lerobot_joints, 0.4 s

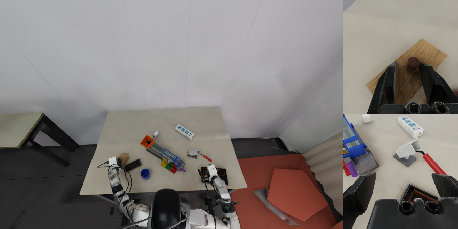R joints 9 -63 -22 -25 61 41 18, 290 -222 132, 79 38 -47, 43 -90 -1, 81. L joints -25 48 24 36 -22 36 -20, 359 422 56, 83 23 -52, 27 -96 1, 31. Camera -47 -39 1093, 65 4 -76, 3 -100 -3
{"right_j1.pos": 9.3, "right_j2.pos": -62.7, "right_j3.pos": -22.3, "right_j4.pos": -25.1, "right_j5.pos": 60.6, "right_j6.pos": 40.6, "right_j7.pos": 17.8, "right_grip.pos": 98, "left_j1.pos": -25.2, "left_j2.pos": 47.8, "left_j3.pos": 23.7, "left_j4.pos": 35.6, "left_j5.pos": -22.4, "left_j6.pos": 35.5, "left_j7.pos": -20.0, "left_grip.pos": 38}

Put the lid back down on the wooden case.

{"right_j1.pos": 9.3, "right_j2.pos": -62.7, "right_j3.pos": -22.3, "right_j4.pos": -25.1, "right_j5.pos": 60.6, "right_j6.pos": 40.6, "right_j7.pos": 17.8, "right_grip.pos": 98, "left_j1.pos": -25.5, "left_j2.pos": 47.9, "left_j3.pos": 23.1, "left_j4.pos": 36.3, "left_j5.pos": -22.3, "left_j6.pos": 34.8, "left_j7.pos": -20.8, "left_grip.pos": 37}
